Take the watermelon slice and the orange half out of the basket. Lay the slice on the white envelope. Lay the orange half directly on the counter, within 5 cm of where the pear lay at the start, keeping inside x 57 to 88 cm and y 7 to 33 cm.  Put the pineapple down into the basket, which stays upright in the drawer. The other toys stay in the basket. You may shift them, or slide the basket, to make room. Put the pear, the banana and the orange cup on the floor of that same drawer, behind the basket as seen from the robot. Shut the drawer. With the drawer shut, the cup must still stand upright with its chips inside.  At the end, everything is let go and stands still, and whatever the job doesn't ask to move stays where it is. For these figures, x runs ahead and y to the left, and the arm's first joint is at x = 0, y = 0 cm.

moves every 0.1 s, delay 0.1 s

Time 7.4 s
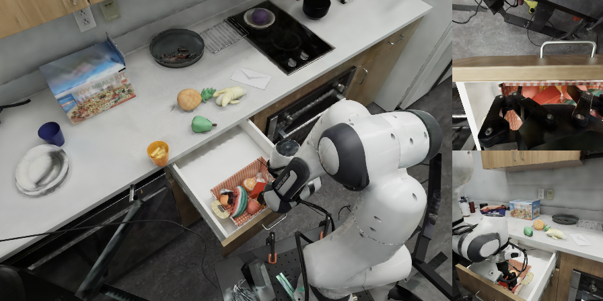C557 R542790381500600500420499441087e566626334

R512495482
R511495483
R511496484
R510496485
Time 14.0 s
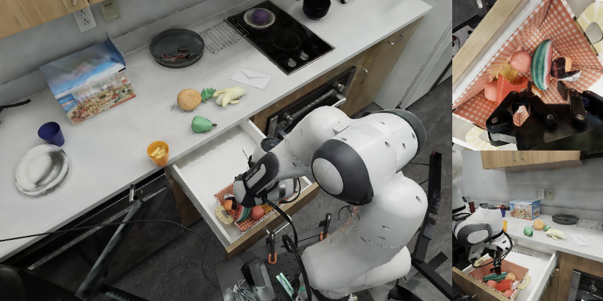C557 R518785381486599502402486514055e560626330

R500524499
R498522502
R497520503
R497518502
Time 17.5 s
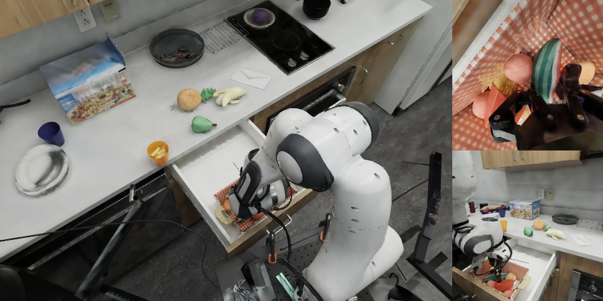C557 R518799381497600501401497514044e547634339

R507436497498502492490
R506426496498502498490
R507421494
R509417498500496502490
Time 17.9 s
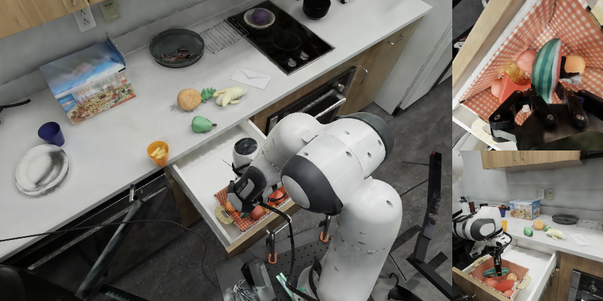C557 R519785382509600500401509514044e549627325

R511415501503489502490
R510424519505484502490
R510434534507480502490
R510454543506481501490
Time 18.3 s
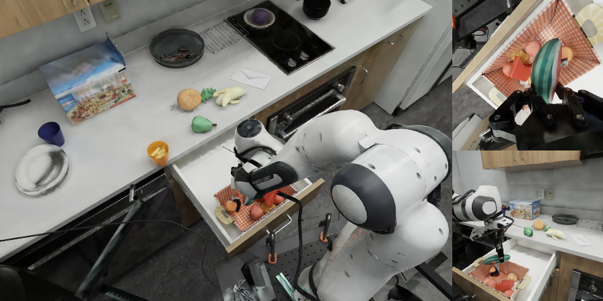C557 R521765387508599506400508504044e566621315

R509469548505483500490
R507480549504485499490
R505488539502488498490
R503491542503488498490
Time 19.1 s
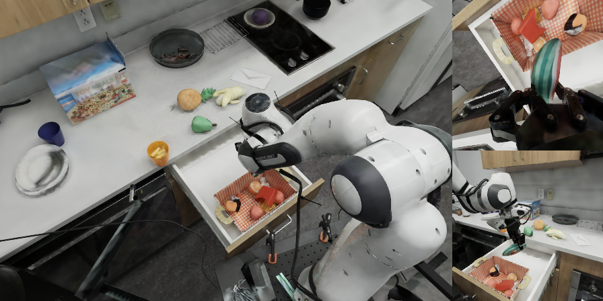C557 R523754412506598517403509480044e566621318

R498493547503489500490
R498492552504487501490
R499493544503490500490
R499493545503489500490
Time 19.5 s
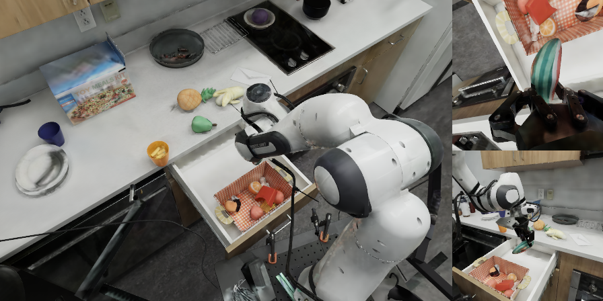C557 R523753423504598521405511471043e560623322

R498493547504489500490
R497491552504487501490
R497493543503490501490
R496493544503489501490
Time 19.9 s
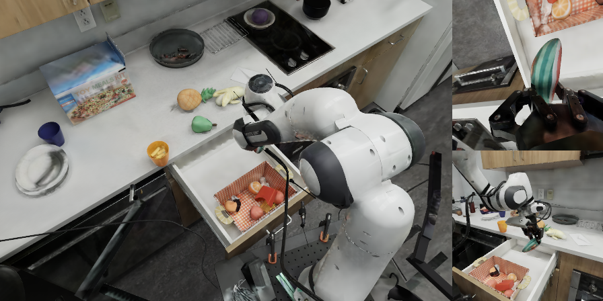C557 R524752436503597525408513463043e556626328

R495493547504488501490
R494492552504487501490
R495493543503489501490e498512524
R495493545503489501490e499513525
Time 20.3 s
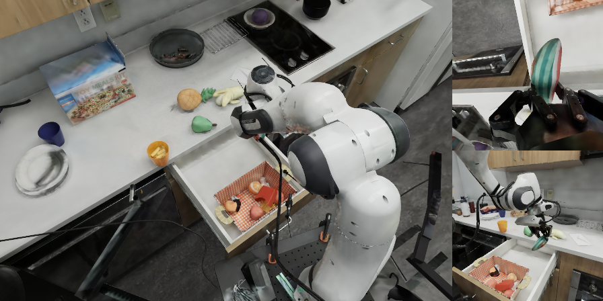C557 R524751448501596529412515454043e552629333

R494492547504489501490
R494490552505487501490
R493491543504489502490
R493492545503489502490
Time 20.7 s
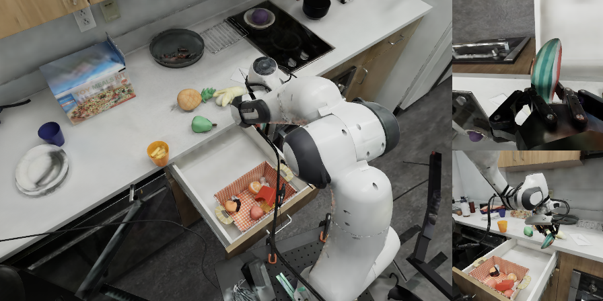C557 R524751459499595532417517447043e551633340

R493492548504488502490
R493491553504487502490
R494492544503489502490
R494492546503489502490
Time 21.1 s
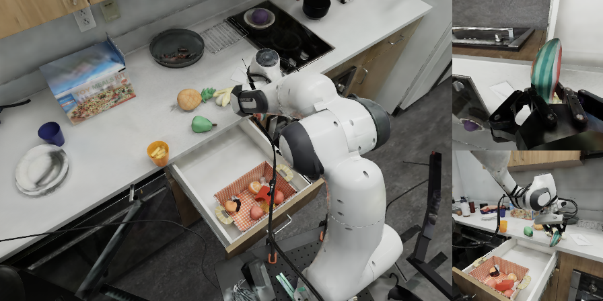C557 R524750471496593536423520440043e551637347

R493491547503488502490
R492490552504487502490
R493490543503489502490
R494491544502489502490
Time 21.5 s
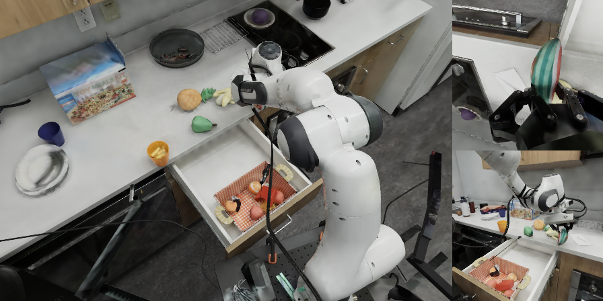C557 R524749484493592540429523434043e551643354

R493491546502488502490
R492489551502487502490
R493490543502489503490
R493491545502488503490
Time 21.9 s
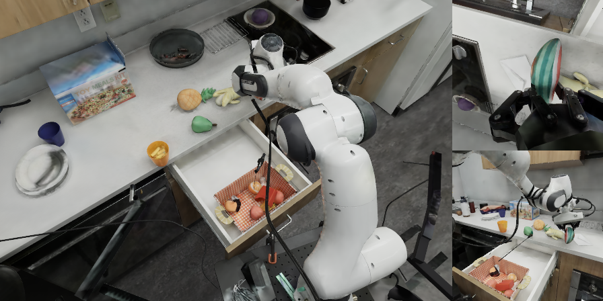C557 R524748496490590542435526428043e553650361

R493492548503487503490
R492492552504485502490
R493492544503487503490
R493499540502490503490
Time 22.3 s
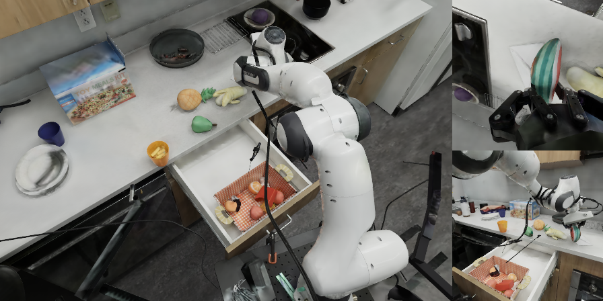C557 R524748507486589544443529423043e555659368

R492503534501493503490
R491504530501494503490
R491504527501494504490
R492500522501495504490
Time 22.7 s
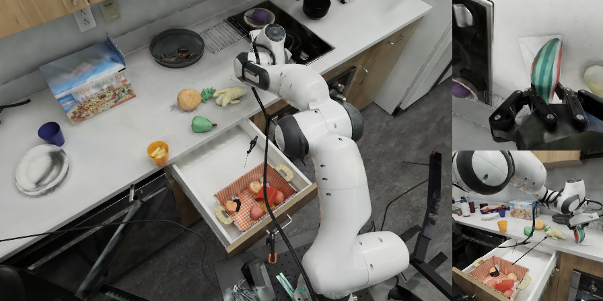C557 R523752515485588544447530421043e555669373

R494499518501496504490
R495497513500496503490
R495498509500496503490
R495499508500496503490
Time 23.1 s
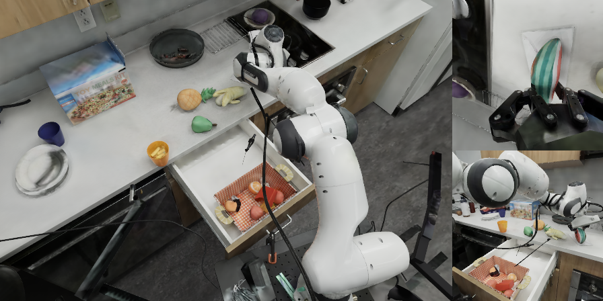C557 R522755519484588545448531420043e555676376

R496502507500497503490
R496503506499497503490
R497501505499497503490
R497500504499497503490
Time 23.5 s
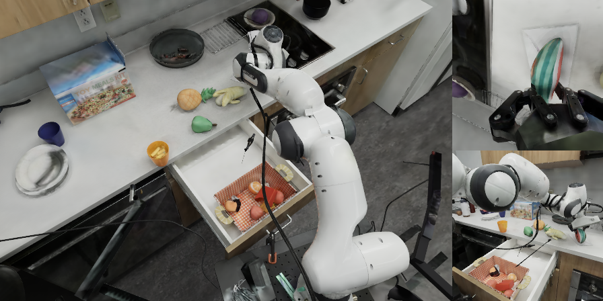C557 R522756520483588545449531420043e555679377

R498499503499497503490
R498498502499497503490
R498497501499497503490
R498497501499497503490
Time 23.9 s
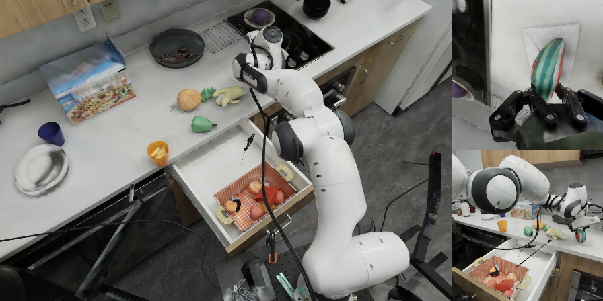C557 R521756521483588545449531420043e555680377

R499497501499498503490
R499497501
R499497501
R499497501
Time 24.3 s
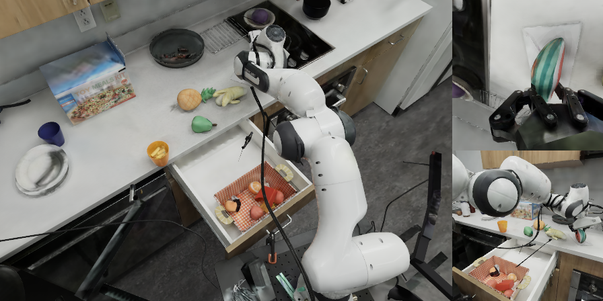C557 R521756521480588544449529419043e556681378

R499497500
R499498500
R499498499
hold
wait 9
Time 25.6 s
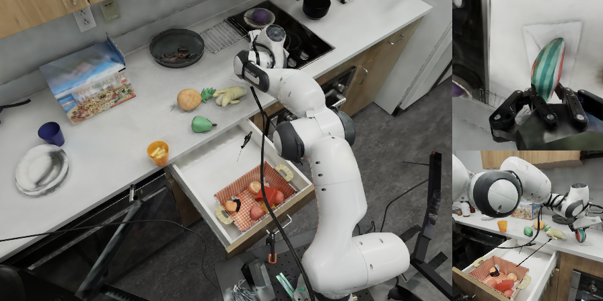C557 R521756521480588544450529419043e556682378

hold
hold
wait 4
R501501499500500500529
R501501499500500500529
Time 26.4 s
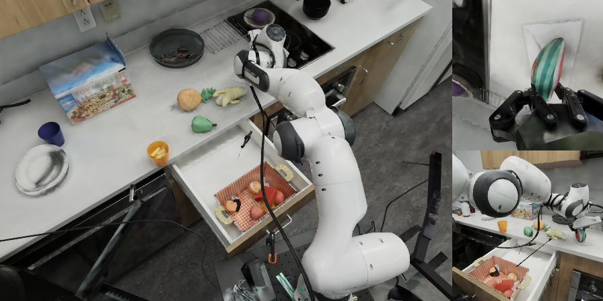C557 R521755521480587544450529419043e556681378

R501501499500500500529
R501500499500500500521
R501500500500500500512
hold
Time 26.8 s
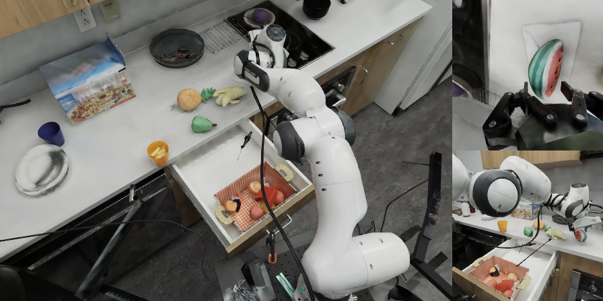C557 R521756521480588544450529419070e556681378

hold
hold
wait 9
R503488494
R506475488
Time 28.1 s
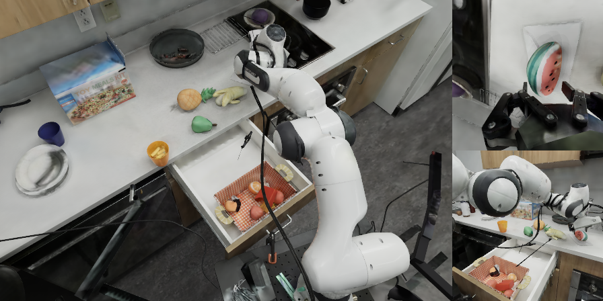C557 R521756521480588544450529419071e556680377

R505468480499494497500
R503466473497488495500
R498474468495483492505
R493483465494481491505
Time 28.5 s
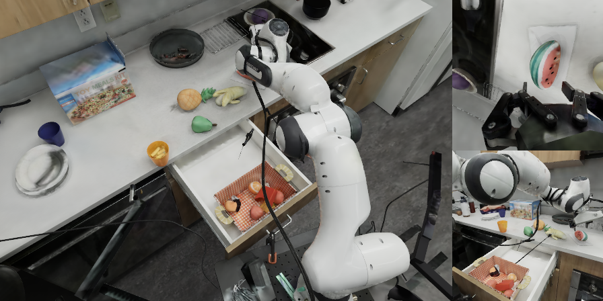C557 R522747518480588543455531416072e557673375

R489492466493478490500
R488497468493475489500
R487499470493474488500
R487499472493474487500
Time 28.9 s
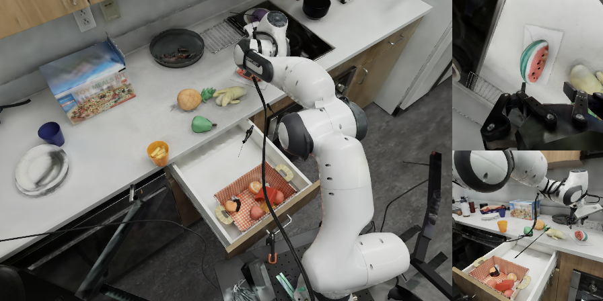C557 R519744510480592534476529407076e557666372

R486499472494474487500
R485497473494474487500
R483497473494473488500
R482497473494473488500
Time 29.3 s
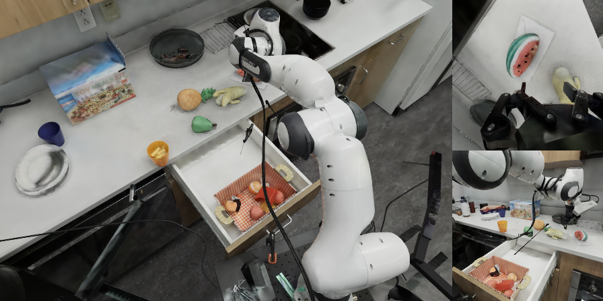C557 R515744501483596523504524403076e556664371

R488496483496481491500
R489496485497483491500
R491497487497484491500
R491497486497484491500
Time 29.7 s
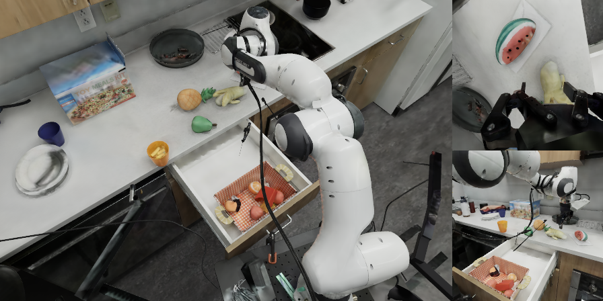C557 R510744494488598515526518405076e554663370

R493497491498488494500
R494496493499490494500
R496496494499491495500
R497496494498491495500
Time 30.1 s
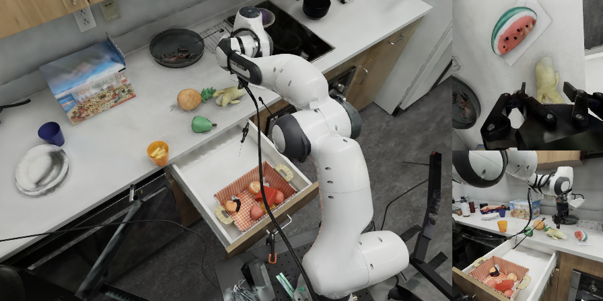C557 R507744490491599512538515409076e552663369

R496496493498491495500
R496496494498492495500
R495495495499492495500
R496495496499493495500
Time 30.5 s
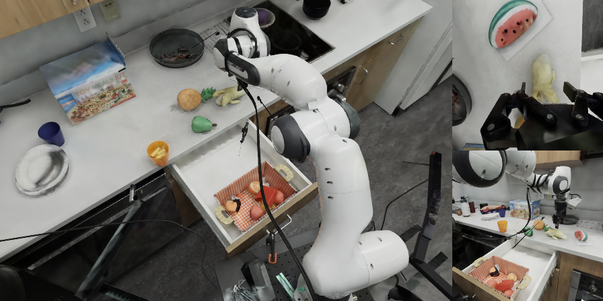C557 R506745488493599510546512412076e551663369

R498495499499495496500
R500496501500497497500
R501496503
R501497503
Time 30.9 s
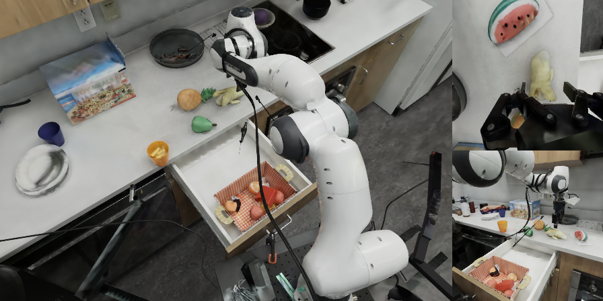C557 R505744486495600509550510414076e550663369

R501496503
R500497503
R500498503
R500500503
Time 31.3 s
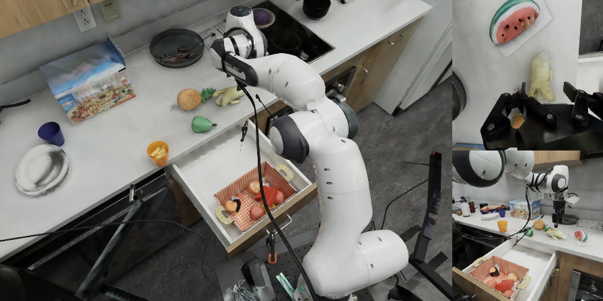C557 R505743486497600509551509414076e550663369

R500503503
R499504502
R499504502
R500502501
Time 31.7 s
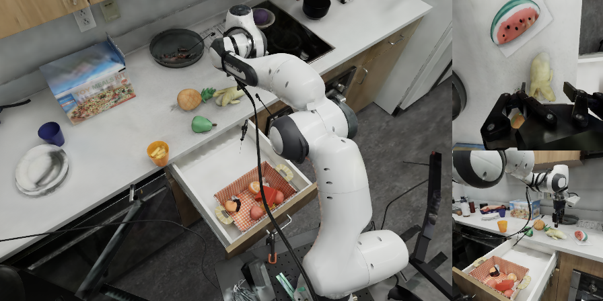C557 R505743487497600509551509414076e550663369

R500500501
hold
hold
hold
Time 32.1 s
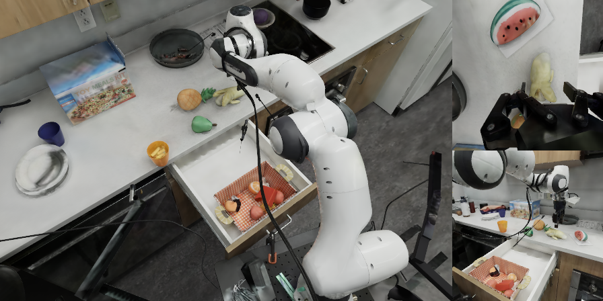C557 R505743487497600509551509414076e550664370

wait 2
R499514500500499500500
R497526501
R497527501
R497530503501498500500
R497528504
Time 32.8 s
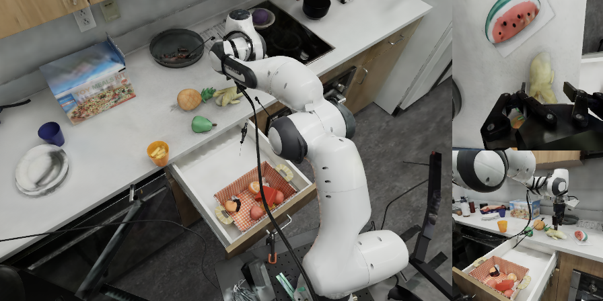C557 R505749487497600507551508414076e550666370

R497525505
R497518504
R497515504
R498512504
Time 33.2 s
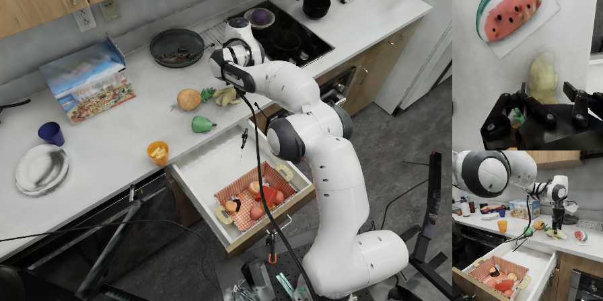C557 R505756487497600507551508414076e549669372

R498511504
R498511504
R498512504
R498512504
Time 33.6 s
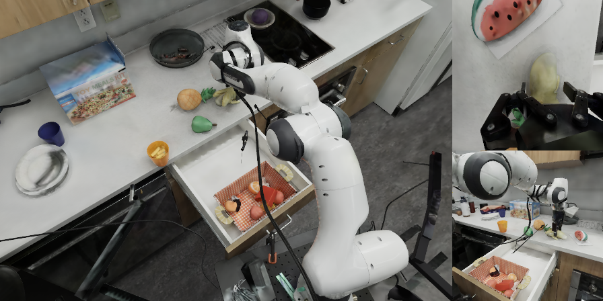C557 R504759487497600507551508414076e549670372

R498511504
R498508504502498500460
R498505504502498500460
R498503504502498500460
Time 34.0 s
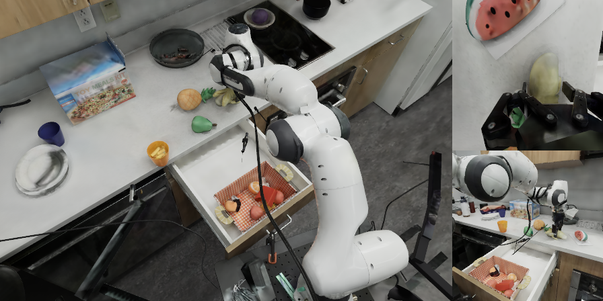C557 R504762487497600507551507415068e549672373

R498501505502498500460
R498501505502498500460
R498502504502499500460
R498502504502499500460
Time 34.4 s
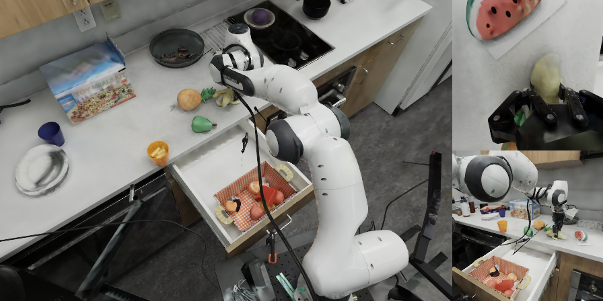C557 R504761487497600507552508415047e549672373

R499502503502499500460
R500502501
hold
R501501499
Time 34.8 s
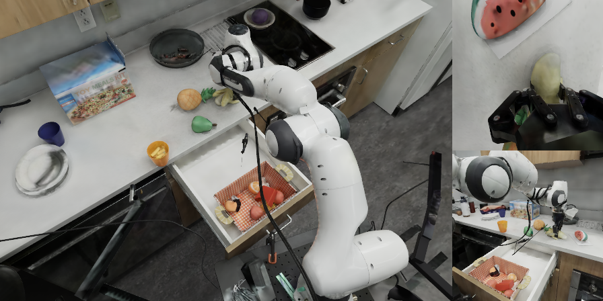C557 R503762489496600509553510416047e549672373

R502501498
R502501498
R502501498
R502501498
R502501498
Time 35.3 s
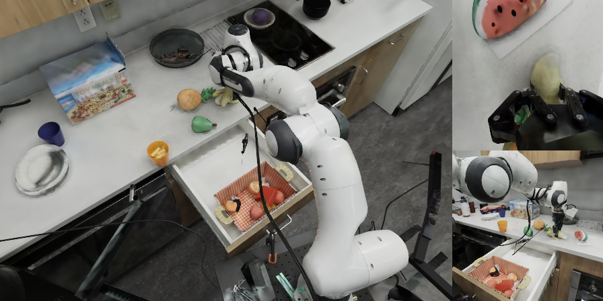C557 R503762489496599509553510416046e549672373

R502501498
R502501498
R501501497
R501501497
R504488491499505500490
R508475484499509500490
R511470471499514501490
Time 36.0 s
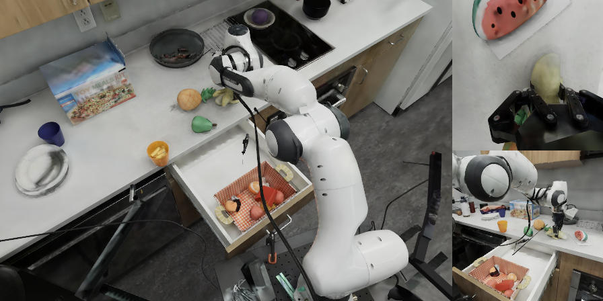C557 R504762488497599510552510415046e549670372

R512468460500516502490
R512469450500517502490
R510475455500514502490
R510479452500513502490
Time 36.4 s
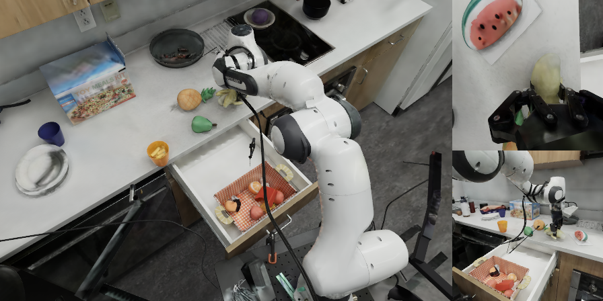C557 R508756481498599511541510409046e551659366

R510482450500514502490
R511484446500515503490
R507485455500512503490
R507484454500512503490
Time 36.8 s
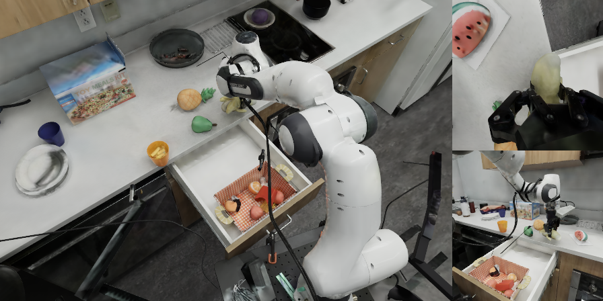C557 R512754469499599511530510405046e553646358

R507483453501513503490
R508482450501515503490
R505483459501512502490
R505486458502513502490
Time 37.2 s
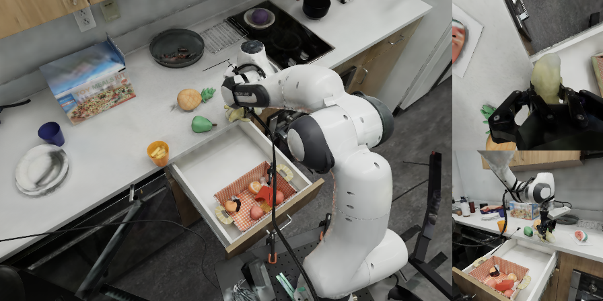C557 R517753457500599511520510402046e556638349

R505490458502514503490
R506493455502516503490
R504507464502512502490
R501519475502508502490
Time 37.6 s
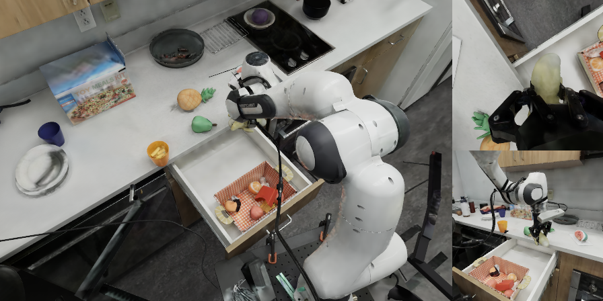C557 R520754444500599511507511401046e558632341

R497521487502504501490
R495528497502502501490
R492532504
R490531509
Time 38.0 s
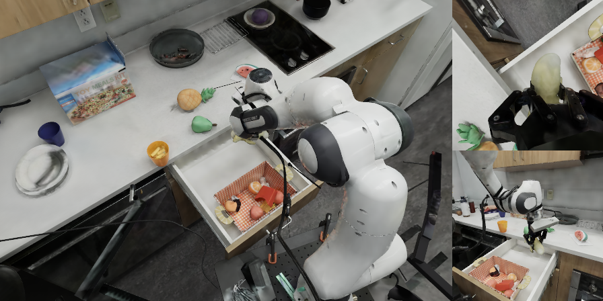C557 R522763437500599511504511401046e558631340

R489535512
R489538513e492522530
R489534514e493522528
R489537514
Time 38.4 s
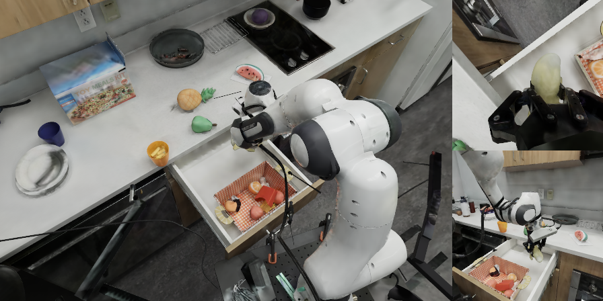C557 R523775436500599512504512401046e555635345

R488538515
R487534516
R486532518
R486527519
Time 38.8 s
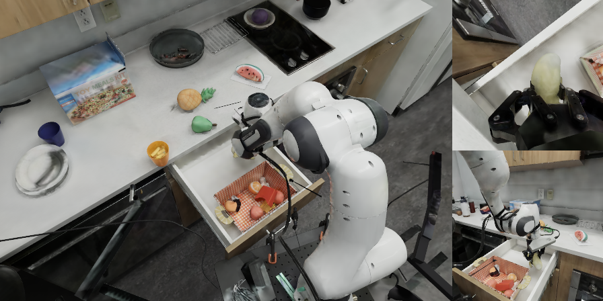C557 R523787435500599512504512401046e553640352

R486523520
R487519520
R487513520
R488510520
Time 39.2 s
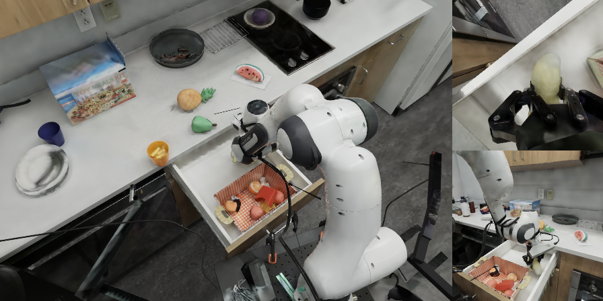C557 R523795435500599511504511401046e551645356

R488508520
R488507519
R489507519
R489508518
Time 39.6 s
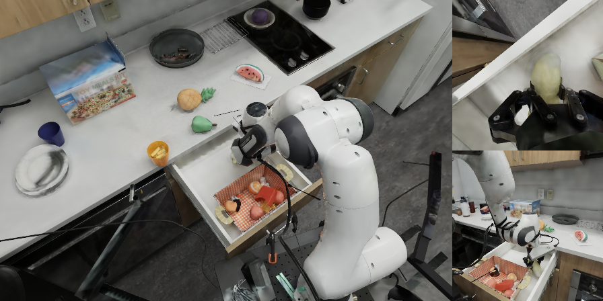C557 R522798435500599511504511401046e551647358

R489508518
R489505518
R489502518
R488500518
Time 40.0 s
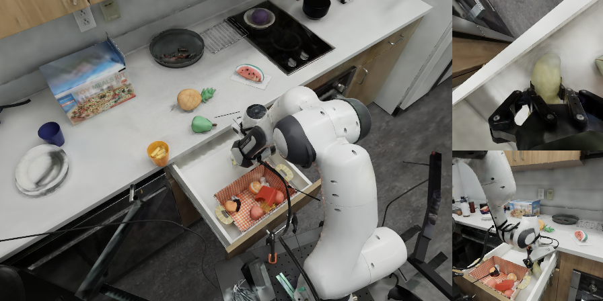C557 R522800435500599511504511401046e550649359

R488498518
R489498516
R492499511
R494500505
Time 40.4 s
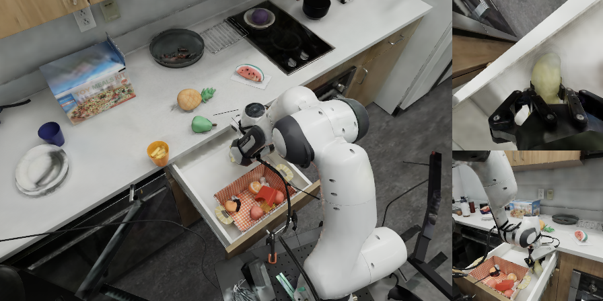C557 R521800439499599514503514401046e550650360

R497500501
R499499498
R501499498
R502498498
